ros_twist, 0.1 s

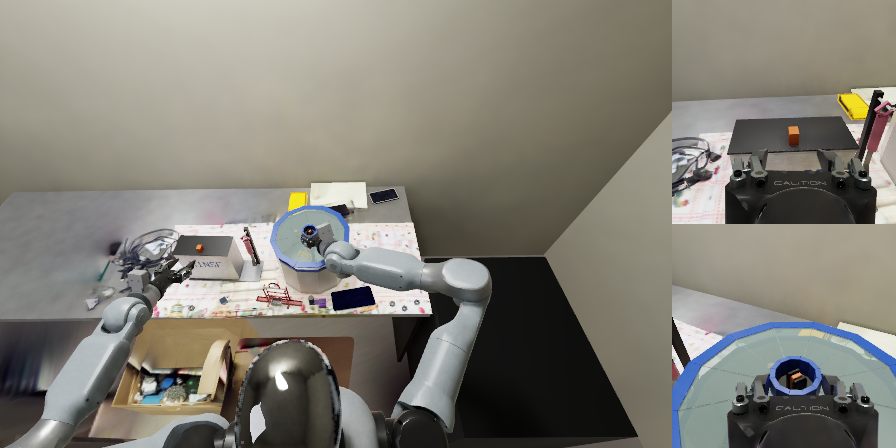R 684 14 235, 78 34 -53, 41 -91 0, 60. L 573 451 245, 88 -14 -46, -16 -99 0, 61. Camera -51 -62 1164, 64 -2 -77, -5 -100 -2

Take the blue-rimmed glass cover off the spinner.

right_twist: {linear: {x: 0.020, y: -0.140, z: 0.082}, angular: {x: -0.01, y: 0.00, z: -0.04}}
right_gripper: {position: 0.020}
left_twist: {linear: {x: 0.051, y: 0.013, z: 0.024}, angular: {x: -0.09, y: -0.25, z: 0.32}}
left_gripper: {position: 0.042}
